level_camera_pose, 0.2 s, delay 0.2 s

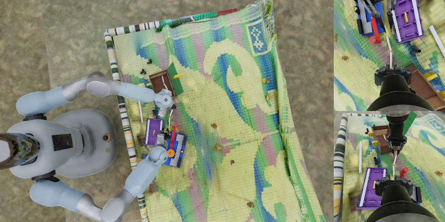R -7 1370 11, 14 85 51, 99 -11 -8, 19. L 37 1393 154, 20 98 -4, -92 20 35, 19. Camera 1429, 0 100 9, 100 0 0
R498842253514585551599489492019 L509848288520598496408520535019

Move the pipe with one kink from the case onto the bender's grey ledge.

R502842259516586549599486492022 L504829302518598504403517519020
